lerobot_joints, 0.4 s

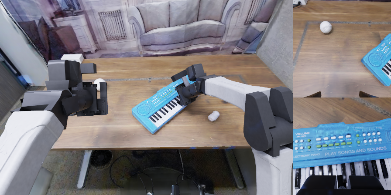R joints 13 126 98 -27 -12 -17, 505 -107 42, 50 33 -80, 56 -83 0, 0. L joints 0 72 72 -43 -1 0, 334 253 226, 73 2 -68, 2 -100 -1, 74. Camera 0 63 634, 69 1 -73, -1 -100 -3
{"right_j1.pos": 13.2, "right_j2.pos": 125.9, "right_j3.pos": 97.8, "right_j4.pos": -26.6, "right_j5.pos": -12.2, "right_j6.pos": -17.0, "right_grip.pos": 0, "left_j1.pos": 0.2, "left_j2.pos": 72.3, "left_j3.pos": 71.9, "left_j4.pos": -42.5, "left_j5.pos": -0.6, "left_j6.pos": -0.1, "left_grip.pos": 100}

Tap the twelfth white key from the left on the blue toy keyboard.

{"right_j1.pos": 13.1, "right_j2.pos": 124.4, "right_j3.pos": 102.1, "right_j4.pos": -32.8, "right_j5.pos": -12.2, "right_j6.pos": -17.1, "right_grip.pos": 0, "left_j1.pos": 0.2, "left_j2.pos": 72.3, "left_j3.pos": 71.9, "left_j4.pos": -42.5, "left_j5.pos": -0.6, "left_j6.pos": -0.1, "left_grip.pos": 100}
